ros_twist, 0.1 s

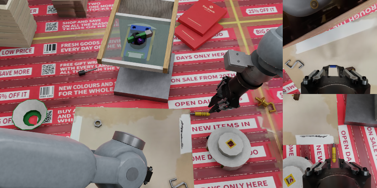R 527 -224 45, 6 33 -94, 99 -16 0, 19. L 371 7 41, 27 -13 -95, 48 88 1, 23. Camera 126 24 840, 51 -6 -86, -11 -99 0

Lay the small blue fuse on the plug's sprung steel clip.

right_twist: {linear: {x: 0.000, y: 0.000, z: 0.000}, angular: {x: 0.00, y: 0.00, z: 0.00}}
right_gripper: {position: 0.018}
left_twist: {linear: {x: 0.165, y: 0.076, z: 0.009}, angular: {x: -0.09, y: -0.13, z: 0.65}}
left_gripper: {position: 0.008}
